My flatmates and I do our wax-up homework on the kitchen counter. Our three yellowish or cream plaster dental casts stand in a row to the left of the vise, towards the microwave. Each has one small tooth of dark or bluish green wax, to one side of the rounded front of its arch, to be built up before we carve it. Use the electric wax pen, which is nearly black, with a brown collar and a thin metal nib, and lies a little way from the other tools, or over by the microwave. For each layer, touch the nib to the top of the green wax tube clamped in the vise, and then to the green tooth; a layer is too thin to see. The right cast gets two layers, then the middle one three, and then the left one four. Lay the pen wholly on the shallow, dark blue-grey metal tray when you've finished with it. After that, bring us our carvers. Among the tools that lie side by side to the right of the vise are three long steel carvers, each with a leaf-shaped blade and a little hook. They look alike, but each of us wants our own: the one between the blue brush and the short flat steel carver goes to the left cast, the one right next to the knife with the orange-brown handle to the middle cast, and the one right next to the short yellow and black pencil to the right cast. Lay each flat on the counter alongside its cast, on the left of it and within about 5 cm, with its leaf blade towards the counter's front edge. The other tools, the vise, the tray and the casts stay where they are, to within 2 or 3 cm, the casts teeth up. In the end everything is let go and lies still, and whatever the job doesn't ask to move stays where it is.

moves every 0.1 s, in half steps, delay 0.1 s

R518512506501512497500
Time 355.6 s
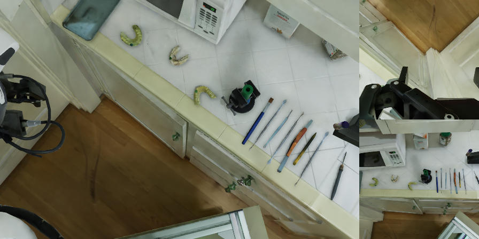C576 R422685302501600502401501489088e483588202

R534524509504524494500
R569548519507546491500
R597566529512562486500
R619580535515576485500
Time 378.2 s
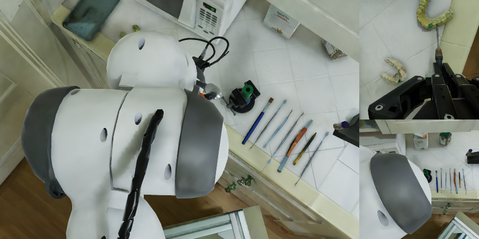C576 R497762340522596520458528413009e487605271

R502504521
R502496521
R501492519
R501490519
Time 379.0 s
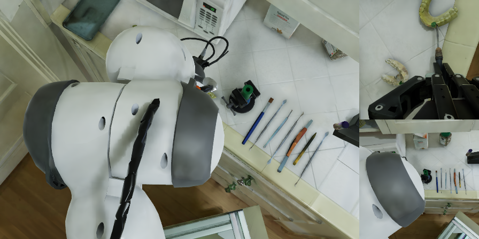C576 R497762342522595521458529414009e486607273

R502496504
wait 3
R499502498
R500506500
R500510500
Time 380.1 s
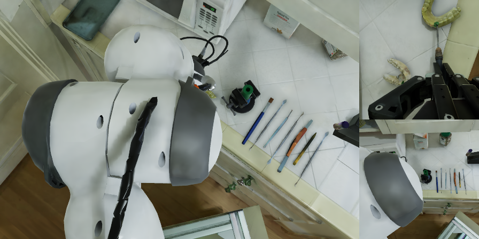C576 R498763342523595521459529414009e485608274

R497510503
R497508503
R497506503
R499506503
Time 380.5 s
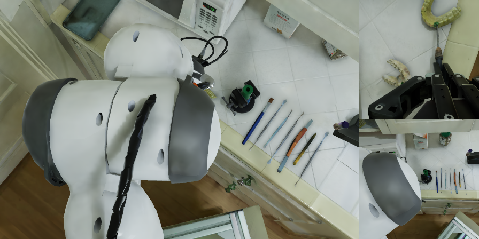C576 R498764342523595521459529414009e485608274

R499506503
R498506501
hold
hold
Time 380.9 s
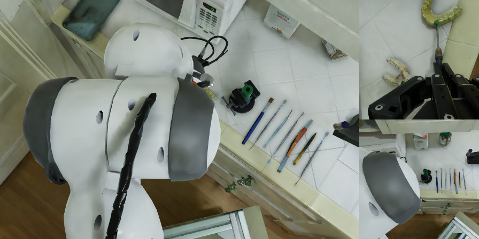C576 R497764342522595521458529414009e485609275

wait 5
R502498499
R502500499
hold
hold
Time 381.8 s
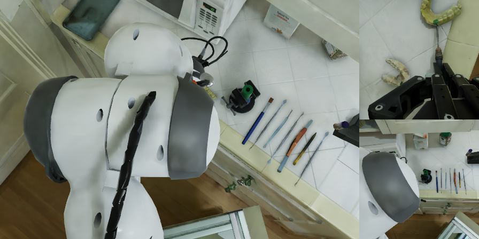C576 R497765342522595521458529414009e485609275

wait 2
R502478495
R505454491
R528414484
R550380475
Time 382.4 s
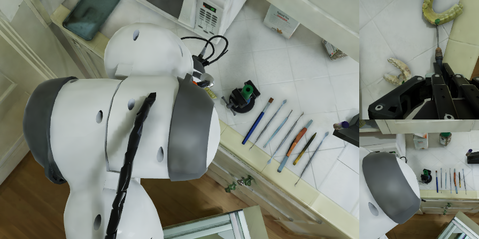C576 R498760344521595523458530414009e487605270

R587358465
R613348455496498495491
R623366446494498496491
R620388441494498496491
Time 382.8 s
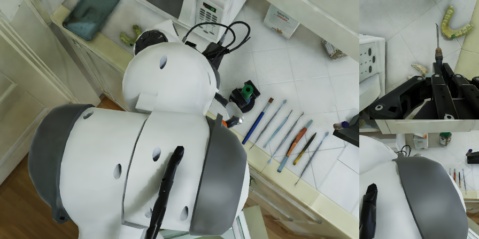C576 R514741344522594525457532415009e492597257

R599434441492498497491
R581470444491498499491
R552504454491498499491
R535524464492498501491
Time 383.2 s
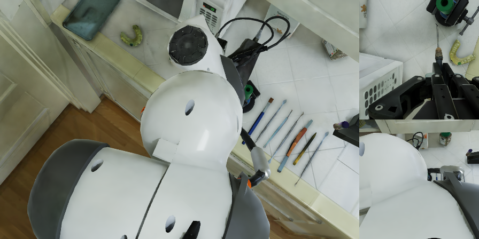C576 R527735339523594524457532415009e495593249

R517528473494496500491
R511530480494496500491
R507526486
R505522491
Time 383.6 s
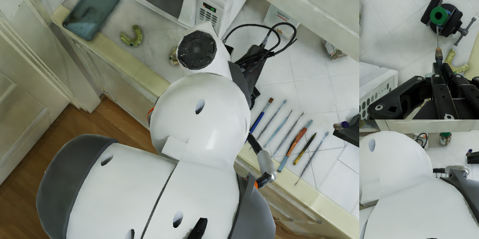C576 R529738337523595521458530414009e496594250

R505514496
R504508498
R504504500
R504504500
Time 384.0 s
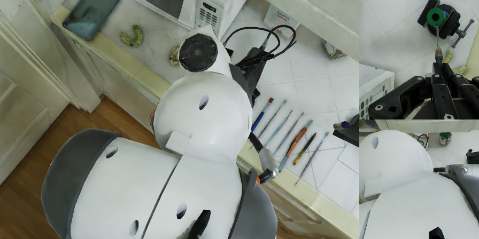C576 R529740336523595521459529414009e497594251

R504504500
R503504501
R502502499
R502502499
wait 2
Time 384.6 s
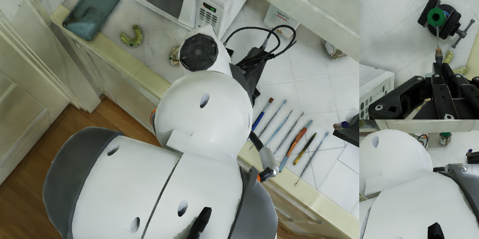C576 R529740336523595521459529414009e497595252

hold
R492484501
R484470503
R454470509
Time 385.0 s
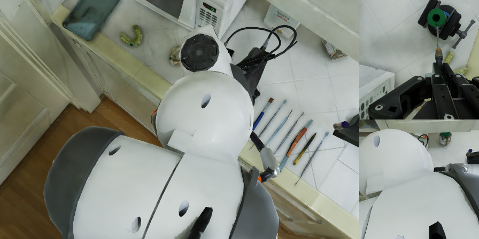C576 R528739338522595522459530414009e496595252

R428474509
R395508509
R373542508
R372576506495504498491
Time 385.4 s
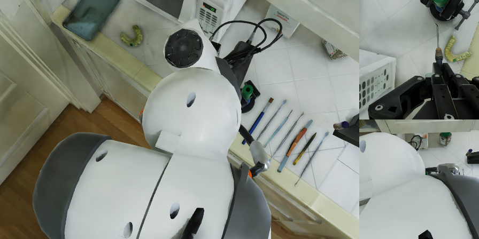C576 R513741340521595524460530414009e493596255

R386600509495504498491
R425602512496504495491
R454596515498504496491
R477578518
